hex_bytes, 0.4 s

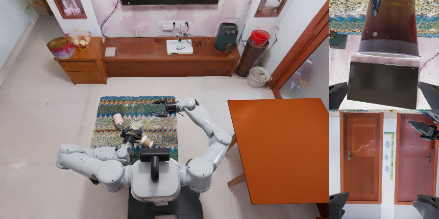R -88 1068 644, -99 13 -1, 1 0 -100, 77. L -231 1201 562, 18 27 95, -98 8 16, 78. Camera 1362, -1 86 51, 100 1 0

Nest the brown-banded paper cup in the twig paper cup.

80080080080080080000288376171C677A785C8006
